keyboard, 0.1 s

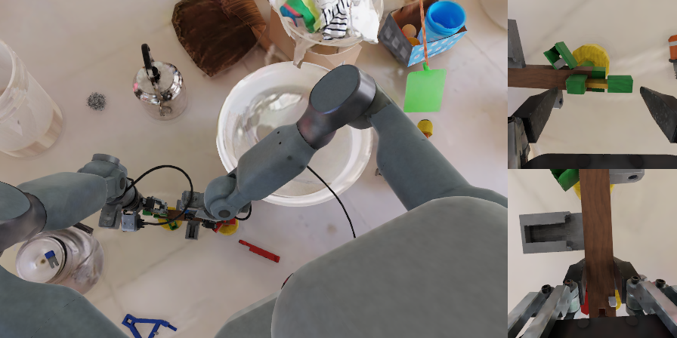R -145 1090 202, -26 97 2, 9 0 100, 28. L -298 1054 214, 14 99 -2, -99 14 9, 87. Camera 1198, 0 95 31, 100 0 0

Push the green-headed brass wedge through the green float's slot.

R> x28 L> f2
